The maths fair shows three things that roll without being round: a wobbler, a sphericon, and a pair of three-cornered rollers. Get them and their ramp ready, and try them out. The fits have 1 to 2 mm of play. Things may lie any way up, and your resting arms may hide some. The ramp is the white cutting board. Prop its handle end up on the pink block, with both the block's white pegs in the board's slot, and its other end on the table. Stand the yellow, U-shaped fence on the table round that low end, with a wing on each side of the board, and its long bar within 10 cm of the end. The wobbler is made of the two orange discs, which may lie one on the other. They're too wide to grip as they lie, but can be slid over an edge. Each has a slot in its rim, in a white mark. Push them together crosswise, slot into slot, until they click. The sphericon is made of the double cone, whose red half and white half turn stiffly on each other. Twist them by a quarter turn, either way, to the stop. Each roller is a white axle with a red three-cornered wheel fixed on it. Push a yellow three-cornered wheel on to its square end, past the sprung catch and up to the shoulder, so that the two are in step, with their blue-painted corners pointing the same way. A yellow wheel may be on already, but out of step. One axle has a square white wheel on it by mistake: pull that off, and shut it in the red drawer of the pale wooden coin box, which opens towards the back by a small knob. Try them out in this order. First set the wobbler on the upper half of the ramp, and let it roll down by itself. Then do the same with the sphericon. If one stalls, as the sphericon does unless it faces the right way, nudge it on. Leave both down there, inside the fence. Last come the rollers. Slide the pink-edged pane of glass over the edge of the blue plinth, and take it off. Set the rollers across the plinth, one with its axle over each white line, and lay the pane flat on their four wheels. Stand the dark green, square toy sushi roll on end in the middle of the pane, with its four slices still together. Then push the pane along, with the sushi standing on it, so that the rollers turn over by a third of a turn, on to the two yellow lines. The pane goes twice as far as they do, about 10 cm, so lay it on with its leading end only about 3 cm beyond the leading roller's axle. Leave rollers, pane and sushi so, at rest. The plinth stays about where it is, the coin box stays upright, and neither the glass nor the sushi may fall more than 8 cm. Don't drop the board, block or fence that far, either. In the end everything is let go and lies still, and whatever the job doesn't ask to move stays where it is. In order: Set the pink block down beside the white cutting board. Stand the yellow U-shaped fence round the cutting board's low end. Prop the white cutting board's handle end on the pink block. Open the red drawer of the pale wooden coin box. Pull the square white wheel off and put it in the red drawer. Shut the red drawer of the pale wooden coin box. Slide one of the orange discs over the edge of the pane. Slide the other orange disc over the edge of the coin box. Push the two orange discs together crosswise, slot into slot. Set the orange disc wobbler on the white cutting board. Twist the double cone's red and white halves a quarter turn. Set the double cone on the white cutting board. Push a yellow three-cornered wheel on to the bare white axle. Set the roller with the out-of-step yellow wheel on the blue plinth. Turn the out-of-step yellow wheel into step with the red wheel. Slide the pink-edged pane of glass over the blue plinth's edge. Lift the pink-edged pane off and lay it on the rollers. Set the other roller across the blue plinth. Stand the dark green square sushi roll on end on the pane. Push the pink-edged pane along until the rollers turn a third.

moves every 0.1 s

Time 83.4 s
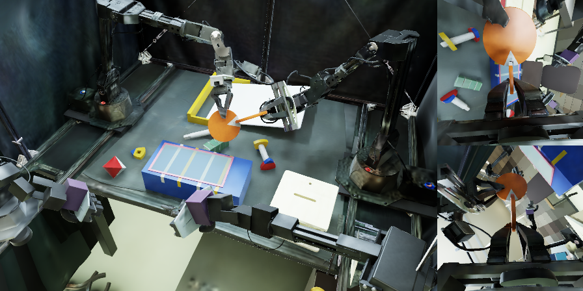C544 R531645437420483443530571437008 L504650436512577437482439423007

R490504506 L505499504
R492504506 L506498505
R494503507 L507498506499497499494
R495502508 L507498507499497499494
R495502508 L508498507499497499494
R495502508 L507498506499497499494
R495502508 L508498507499497499494
R495502508 L508498507499497499494
R495502508 L508498507499497499494
R495502508 L507498506499497499494
R495502508 L507498506499497499494
R495502508 L508498507499497499494
R495502508 L508498507499497499494
R495502508 L508498507499497499494
R495502508 L508498507499497499494
R495502508 L507498506499497499494
R495502508 L508498507499497499494
R497502507500503500494 L508498507499497499494
R499502506500504501494 L508498507499497499494
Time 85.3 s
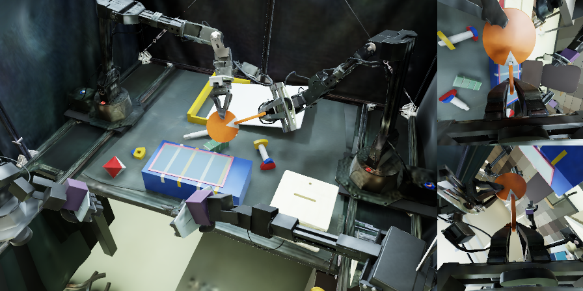C544 R530645436421483442531571437008 L504650435510577437482439423007

R503501504500505501494 L507498506499497499494
R506501502500505502494 L507498506499497499494
R506500502500505501494 L507498507
R506500501500504501494 L505499506
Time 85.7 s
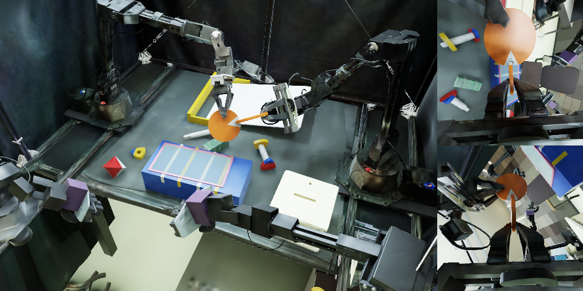C544 R532645436419481445527572436008 L505650436512576436483438423007

R506501499500504501494 L503499504
R507500497500503501494 L501500502
R506500497
R506501496500501500494
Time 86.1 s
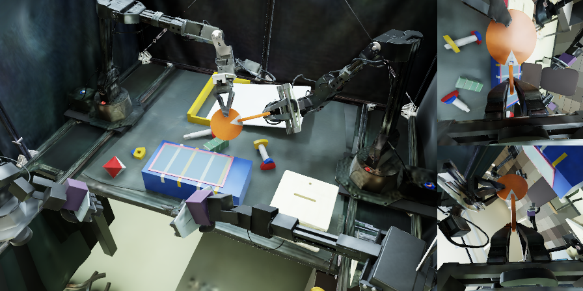C544 R533645436416481449523573436008 L506650437514576436484438423007

R506501495 L497500500
R505500495 L497500499
R504501495 L497500499
R503501495 L497500499
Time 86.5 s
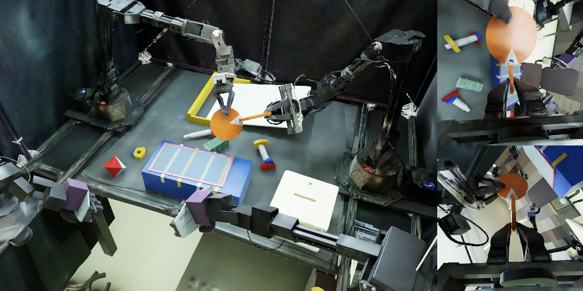C544 R534645436416480450522573435008 L506650437514576436484438423007

R503501496 L498500499
R503501496 L498500499
R503501496 L498500499
R502501496
R501501496
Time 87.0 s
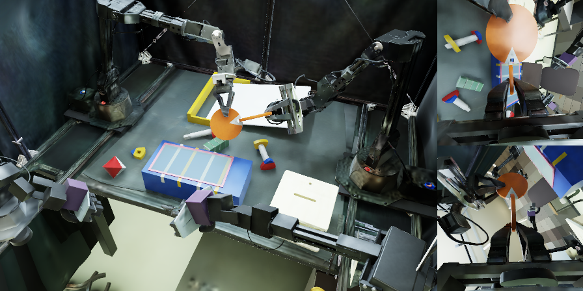C544 R534645436416480449522573436008 L506650437514576436484438423007

R501501497
R501500497
R501501497
R500501498
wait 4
R501501500
R502501502
R504501503499499500494
R506501505499498499494
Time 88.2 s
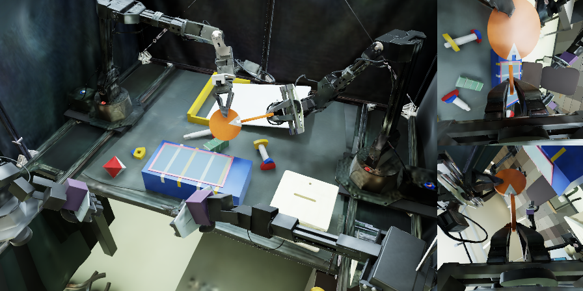C544 R536645434418481446525573436008 L506650437513576437484439423007

R505501508
R503499513
R502498516499503501494
R501497515499503501494
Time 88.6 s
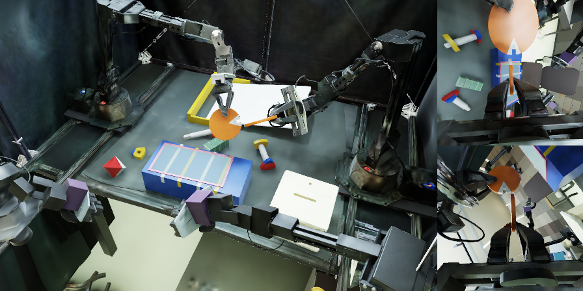C544 R538646433420482443529572437008 L506650437513576437484439423007

R499497514500504502494
R498497514500504502494
R497497515501505502494
R497497514501505502494
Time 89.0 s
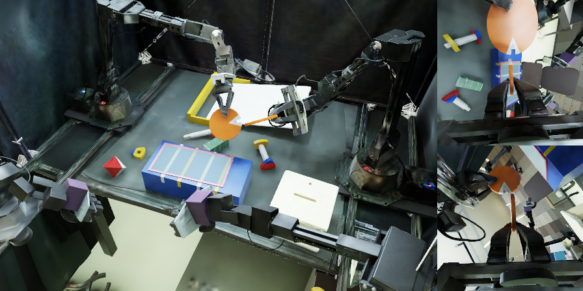C544 R538645434420481444528572436008 L506650437513576437484439423007

R498497512501504501494
R498499508
R499499504
hold
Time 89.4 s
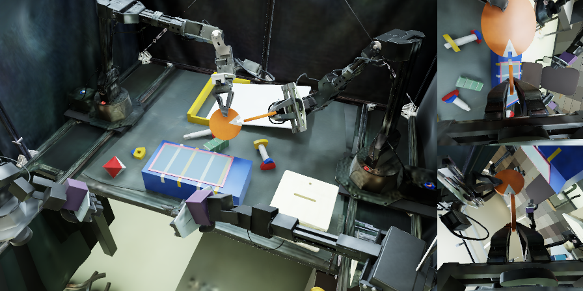C544 R537645437418481446525572436008 L506650437513576437484439423007

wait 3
R499499500500501502494
R498499500501502503494
hold
hold
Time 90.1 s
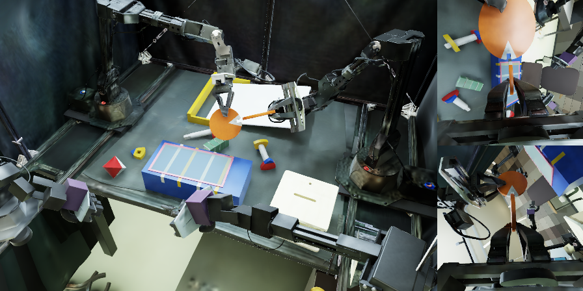C544 R537645438417479448522574436008 L506650437513576437484439423007

R500500497
R500500497
R500500497
R500500497
hold
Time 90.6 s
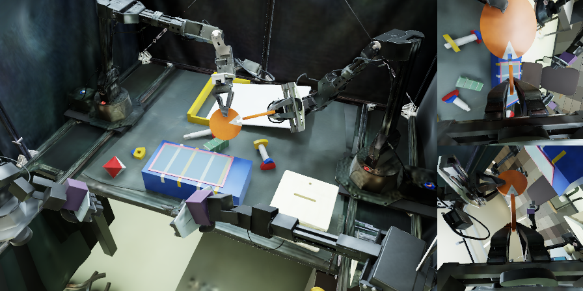C544 R537644437418479447522574436008 L506650437513576437484439423007

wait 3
R500501500
R498501500
R498501500
hold
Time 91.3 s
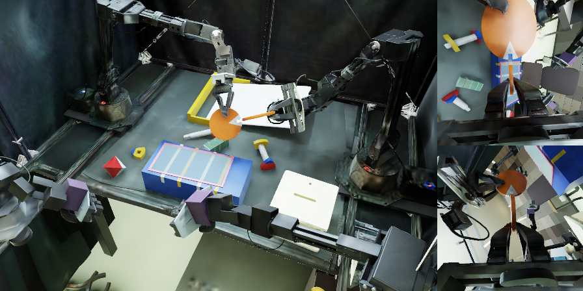C544 R536645437418479447522573436008 L506650437513576437484439423007

R498501501
R497501501
R495502501
R493502501
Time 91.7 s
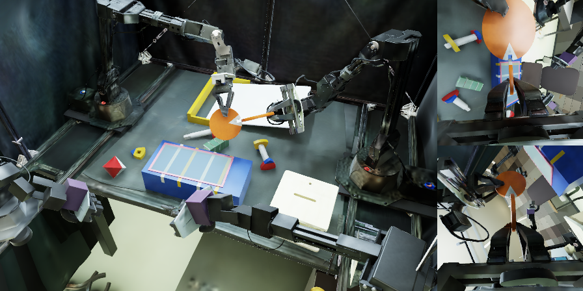C544 R536645436418479447523573435008 L506650437513576437484439423007

R491502502
R490501502
R490501502
R490501502
